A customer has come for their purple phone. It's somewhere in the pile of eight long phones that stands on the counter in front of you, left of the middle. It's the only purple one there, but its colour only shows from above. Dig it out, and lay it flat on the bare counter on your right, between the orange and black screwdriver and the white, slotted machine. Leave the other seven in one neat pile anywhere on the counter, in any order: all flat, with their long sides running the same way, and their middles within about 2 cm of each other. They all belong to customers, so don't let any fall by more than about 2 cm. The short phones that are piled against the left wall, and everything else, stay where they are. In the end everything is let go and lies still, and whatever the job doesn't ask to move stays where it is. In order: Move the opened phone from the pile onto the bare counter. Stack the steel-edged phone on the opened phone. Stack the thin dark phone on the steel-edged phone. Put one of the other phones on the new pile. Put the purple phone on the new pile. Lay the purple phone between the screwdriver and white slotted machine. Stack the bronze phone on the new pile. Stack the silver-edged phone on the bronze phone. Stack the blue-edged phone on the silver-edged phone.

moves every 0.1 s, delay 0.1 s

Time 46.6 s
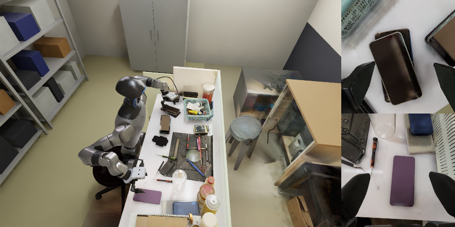C547 R472718339567574495493499400081e405685359 L503735487532590469428501430081e447686504

L500515506500496501500
L500507503
L500501502
hold
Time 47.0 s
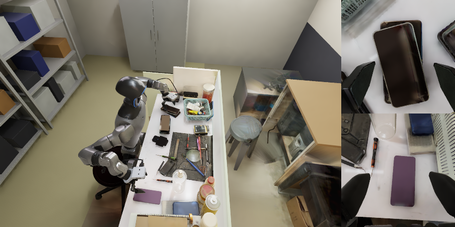C547 R472718339567574495493500400081e405685359 L503739489532590471433500426081e448687504

hold
L501499502
L501499501
hold
hold
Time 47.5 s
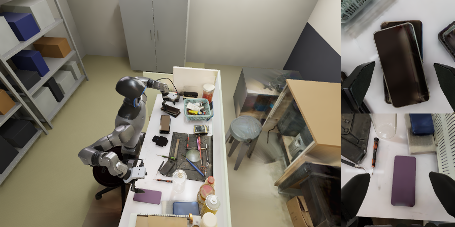C547 R472718339567574496493500400081e405685359 L504739489533590471433500426081e448687504

hold
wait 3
L498504503499490499500
L496507505498479497500
L495513502496478497500
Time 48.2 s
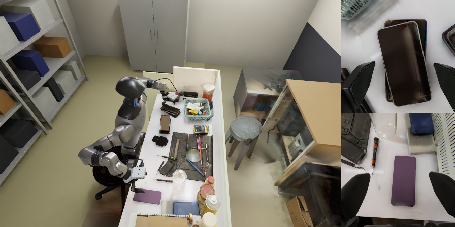C547 R472718339567574496493500400081e405685359 L504740491536590474439502421081e447688504

L495516500497482498500
L496516498498490500500
L496514497499496501500
L497509497499500501487
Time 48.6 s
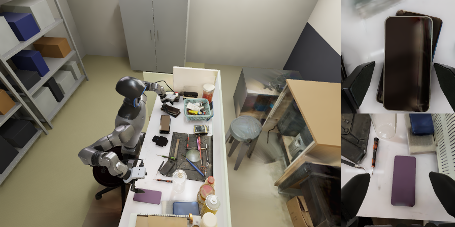C547 R472718339567574496493500400081e405685359 L503744492544588480457501410081e443694502

L498505497499500500487
L499503498499500500481
L499502499500500500487
L499499498500501501490
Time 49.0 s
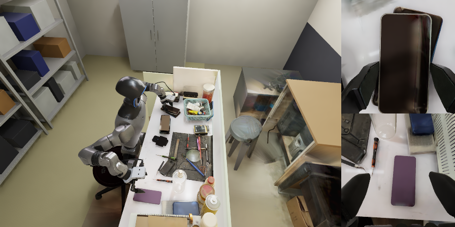C547 R472718339567574496493500400081e405685359 L503745492544587479457500410068e442695502

L499496498500501501490
L499491498500501501490
L500486499
L501488497
